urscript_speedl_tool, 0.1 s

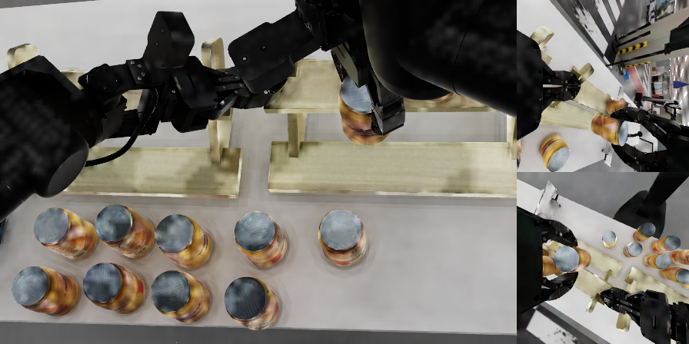R 10 635 332, 1 100 -1, -41 1 91, 64. L -113 702 408, 76 55 35, 41 1 -91, 0. Camera 853, -18 92 36, 98 19 0

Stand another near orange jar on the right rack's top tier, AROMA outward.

speedl(in_tool([-0.069, 0.092, -0.012, 0.01, -0.01, 0.66]), a=5) # right
rq_move(118) # right
speedl(in_tool([0.000, 0.000, 0.000, 0.00, 0.00, 0.00]), a=5) # left
rq_move(255) # left
